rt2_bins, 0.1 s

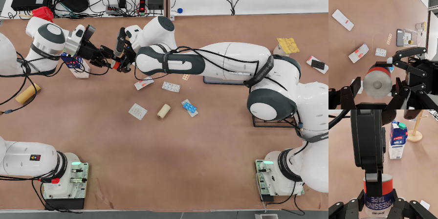R 456 241 229, 4 64 -77, 100 -7 0, 54. L 456 263 244, -6 -77 -64, -4 -64 77, 73. Camera -85 18 1038, 36 1 -93, 0 -100 -2

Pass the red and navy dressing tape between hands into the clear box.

0 128 119 122 128 128 127 215 129 136 134 128 128 128 46
